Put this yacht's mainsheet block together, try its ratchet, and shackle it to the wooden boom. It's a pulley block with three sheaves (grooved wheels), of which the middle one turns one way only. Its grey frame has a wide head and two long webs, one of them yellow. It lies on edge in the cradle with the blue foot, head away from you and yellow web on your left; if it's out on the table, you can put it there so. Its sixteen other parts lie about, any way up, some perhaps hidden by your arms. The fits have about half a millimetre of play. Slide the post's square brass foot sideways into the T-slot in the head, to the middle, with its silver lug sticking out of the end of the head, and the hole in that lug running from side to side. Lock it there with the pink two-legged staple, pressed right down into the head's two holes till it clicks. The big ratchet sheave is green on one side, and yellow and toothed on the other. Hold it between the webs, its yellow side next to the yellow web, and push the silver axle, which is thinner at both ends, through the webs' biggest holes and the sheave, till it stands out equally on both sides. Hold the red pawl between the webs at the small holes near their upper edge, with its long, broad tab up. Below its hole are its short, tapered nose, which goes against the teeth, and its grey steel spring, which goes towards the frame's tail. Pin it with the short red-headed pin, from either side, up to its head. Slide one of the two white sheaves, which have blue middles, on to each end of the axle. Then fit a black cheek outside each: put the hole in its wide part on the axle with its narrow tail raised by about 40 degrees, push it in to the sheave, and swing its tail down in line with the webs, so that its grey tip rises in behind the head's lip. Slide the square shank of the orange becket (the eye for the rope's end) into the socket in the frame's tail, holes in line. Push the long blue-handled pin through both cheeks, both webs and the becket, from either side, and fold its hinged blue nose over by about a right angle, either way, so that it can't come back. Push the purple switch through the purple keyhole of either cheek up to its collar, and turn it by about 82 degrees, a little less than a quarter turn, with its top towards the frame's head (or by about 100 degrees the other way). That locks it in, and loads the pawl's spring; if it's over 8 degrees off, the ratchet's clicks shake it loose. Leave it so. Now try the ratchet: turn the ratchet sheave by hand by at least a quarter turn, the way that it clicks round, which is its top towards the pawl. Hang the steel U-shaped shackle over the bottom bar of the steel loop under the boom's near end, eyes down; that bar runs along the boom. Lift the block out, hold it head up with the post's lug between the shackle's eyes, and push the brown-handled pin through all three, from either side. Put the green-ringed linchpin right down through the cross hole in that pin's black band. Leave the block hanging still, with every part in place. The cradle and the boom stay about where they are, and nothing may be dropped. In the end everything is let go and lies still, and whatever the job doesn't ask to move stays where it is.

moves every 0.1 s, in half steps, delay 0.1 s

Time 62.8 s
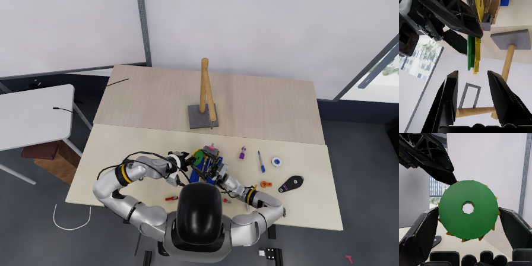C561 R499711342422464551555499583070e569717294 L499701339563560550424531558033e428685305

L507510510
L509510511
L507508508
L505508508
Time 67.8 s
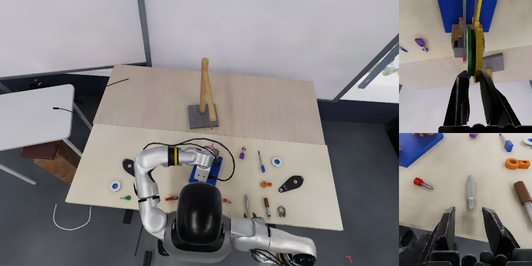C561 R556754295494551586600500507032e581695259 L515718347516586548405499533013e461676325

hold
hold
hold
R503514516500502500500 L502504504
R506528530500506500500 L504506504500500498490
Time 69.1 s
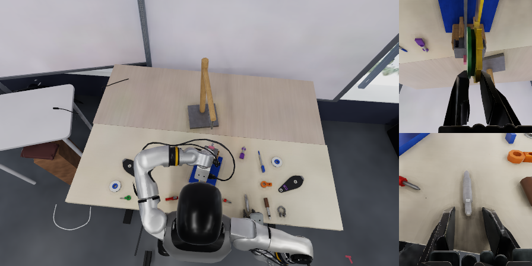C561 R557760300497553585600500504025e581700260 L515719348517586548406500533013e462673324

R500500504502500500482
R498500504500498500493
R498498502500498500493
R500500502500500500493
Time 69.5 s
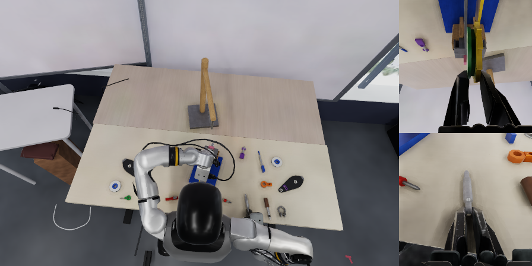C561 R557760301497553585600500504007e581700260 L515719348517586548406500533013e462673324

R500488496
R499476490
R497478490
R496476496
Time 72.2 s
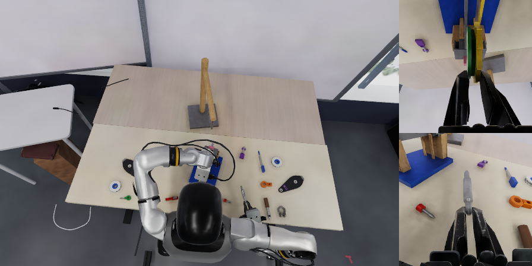C561 R551747308487535593597484520007e582695263 L515720348517586548405500532013e462672323

R461470575547460460493 L496512502
R465472573547460458493 L498512502
R469476568543462455493 L500514502
R473480564541464451493 L500514502
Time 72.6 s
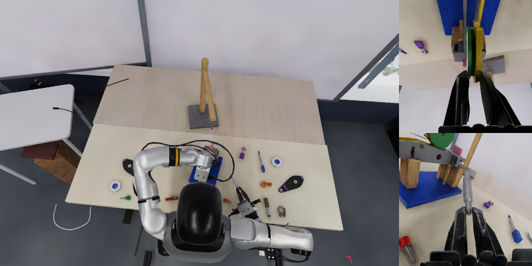C561 R544741322468512594583456534007e582698266 L515721348517586548405500532013e462672323

R476486558536466449493 L500512500
R480490556536470447493 L500508500
R484494551532474446493 L500506500
R488496549530476444493 L500506500
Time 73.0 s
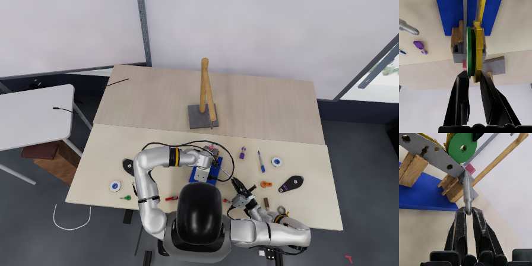C561 R539739331451505587557427537007e582700271 L515722348517586548405501532013e461673324

R491498545528478444493 L500506500
R493498543526480446493 L500506500
R493496539523484456493
R492494535519488464493
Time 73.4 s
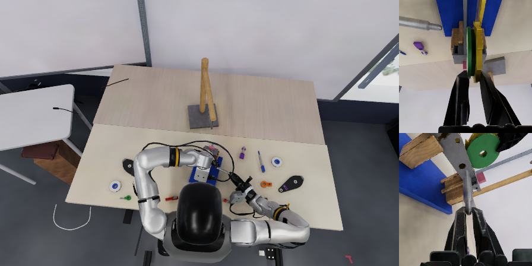C561 R536740336440511579525409532007e582700274 L515723348517586548405501533013e462673324

R490492529515494479493
R488488527511498487493
R490484523510502495493
R495482518508502499493e498508498
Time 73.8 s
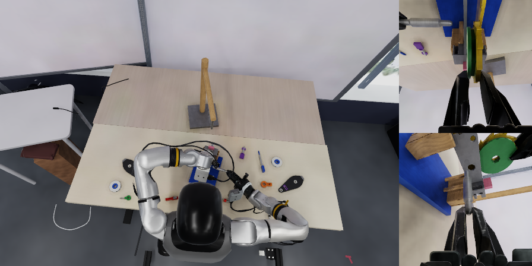C561 R534741339437515576511405528007e582701275 L515723348517586548406500533013e462674324

R499482516506502500493
R501482516506502502493
R501482518508502501493
R501484516506502502493
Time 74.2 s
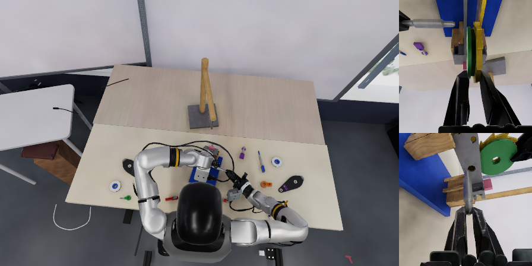C561 R534741339438515577510404528007e582702275 L515723348517586548406500533013e462674324

R503486512
R505492508
R502496506
hold
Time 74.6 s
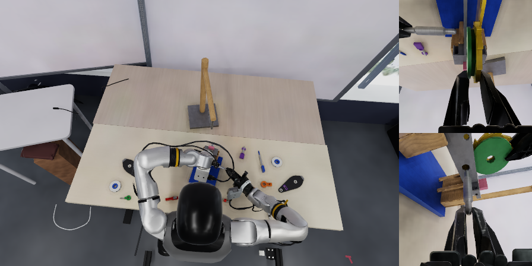C561 R534739341438513577511404525007e582702275 L515723348517586548406500533013e462674324

hold
hold
hold
L500508500
L500516500
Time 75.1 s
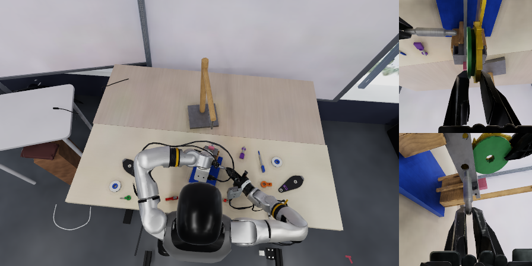C561 R534739341438513577511404525007e582702275 L515723348517586548406500533013e462674324

L500524500
L500528500
L500520500
L500518502
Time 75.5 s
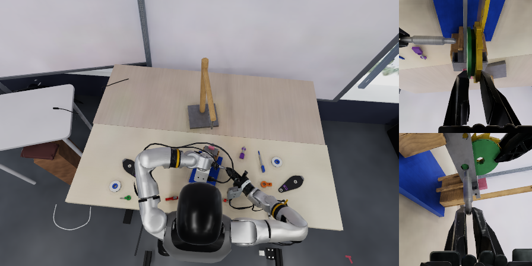C561 R534739341438513577511404525007e582702275 L515727348517587547405500533013e462676325

L500518502
L500520500
L500512500
L500512500
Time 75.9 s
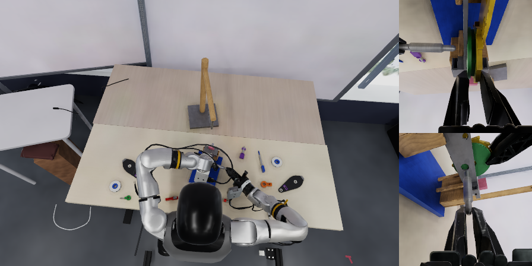C561 R534739341438513577511404525007e582702275 L515731348517586547405500533013e462678325

L500514500
L500512500
L500508500
L500508500
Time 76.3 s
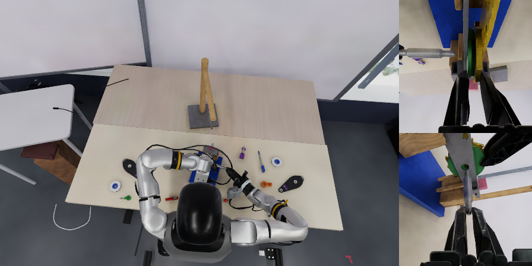C561 R534739341438513577511404525007e582702275 L515733348517586548405500532013e463679326

L500506500
hold
hold
hold
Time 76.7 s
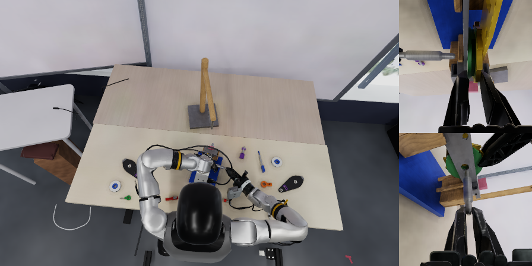C561 R534739341438513577511404525007e582702276 L515734348517586548405500533013e463679326

R496502504502496500493
R492504507502492500494
R492506505502490500494
R494506498498494498494
R496506496
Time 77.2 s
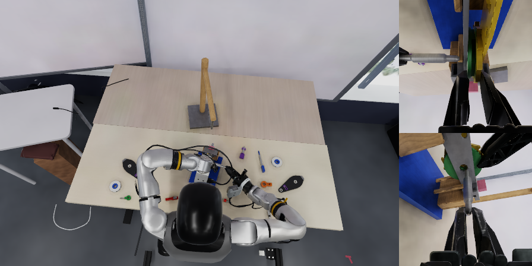C561 R533739343436512576511404524007e581703277 L515734348517586548405500533013e463679326

R496502496
R496500498
R496500498
hold
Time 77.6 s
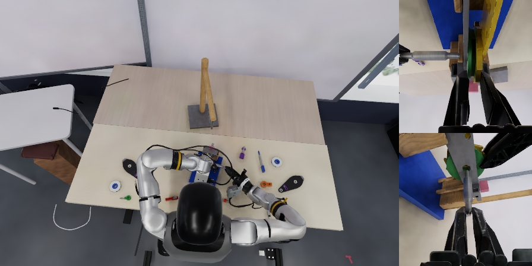C561 R533739343435513575510404525007e581704277 L515734348517586548405500533013e463679326

hold
hold
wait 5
R496500500
R494500500
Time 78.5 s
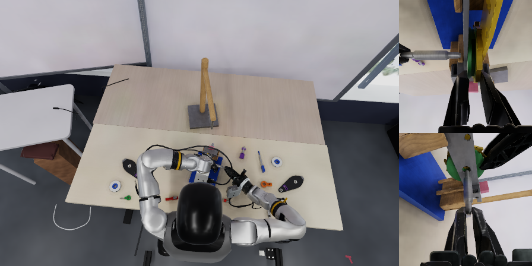C561 R532739342435513575510404525007e581704277 L515734348517586548405500533013e463679326

R492500503
R490500503
R488500503
R486500503
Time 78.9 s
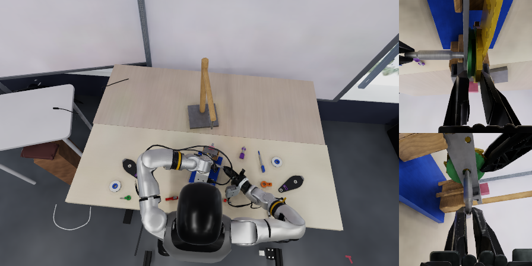C561 R531739343435513575510404525007e581704277 L515734348517586548405500533013e463679326

R486500505
R484500505
R490500505
R496500502
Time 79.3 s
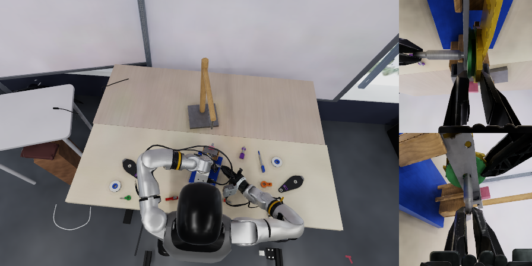C561 R528739344435513575510404525007e580706278 L515734348517586548405500533013e463679326

hold
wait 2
L500500500502498500514
L500500500502498500508
L500500500500500500505
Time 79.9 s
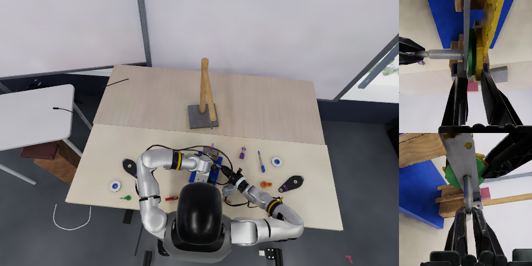C561 R528739344435513575510404525007e580706278 L515733348517586548405501532018e463679326

hold
hold
hold
R498498500502498500494 L498492494
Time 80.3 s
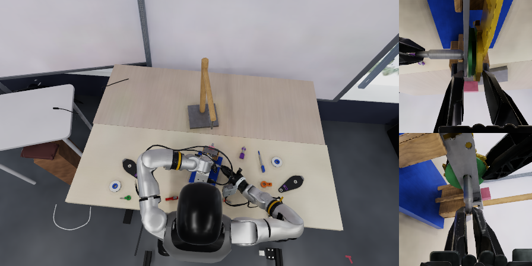C561 R528739344435513575510404525007e580706278 L515734348517586548405500533021e463679326

R494498500 L495482490
R492500501 L495464480
R492500503 L494456476
R494500502 L494460476
R492498503 L497478484
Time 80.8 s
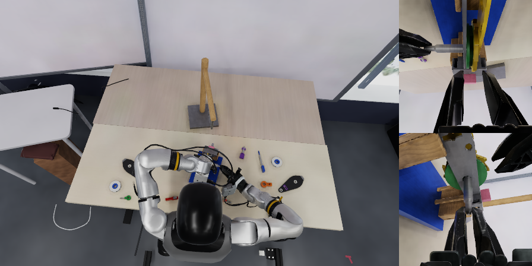C561 R527739344435513575510404525007e580707278 L514728345516586548405500533021e461677325

R488498503 L499490492
R486498503 L502494498
R484498503 L500494500
R484496503 L500496502
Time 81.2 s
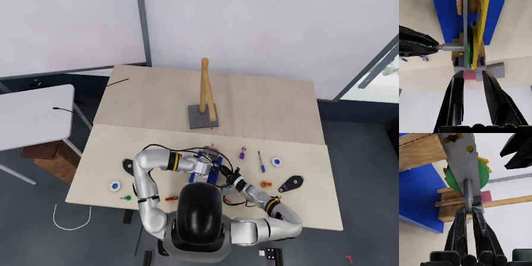C561 R526740345435513575510404525007e580707279 L513727344517586548406500533021e461675324

R484498503 L500496502
R484498503
R484498503
R484496503
